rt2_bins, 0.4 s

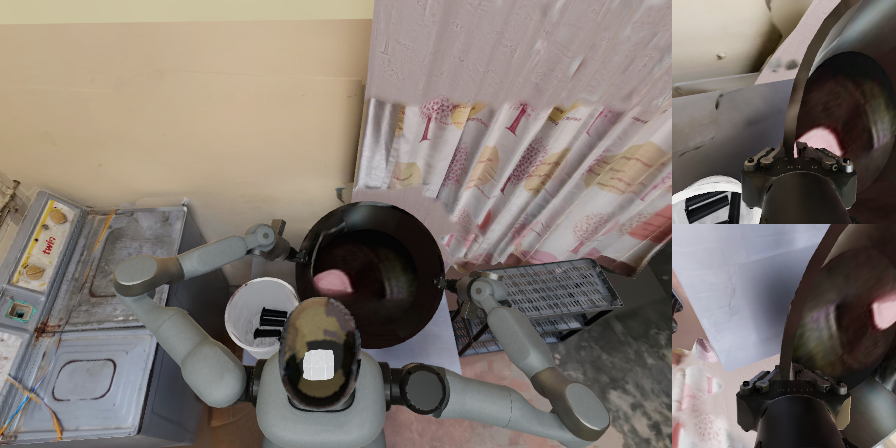R 426 -376 324, 51 33 -80, 2 92 40, 13. L 489 73 321, 20 -47 -86, -27 -87 41, 12. Camera -176 -17 1560, 56 0 -83, 2 -100 2

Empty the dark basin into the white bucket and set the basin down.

0 120 118 115 130 134 125 255 127 117 115 130 135 125 255
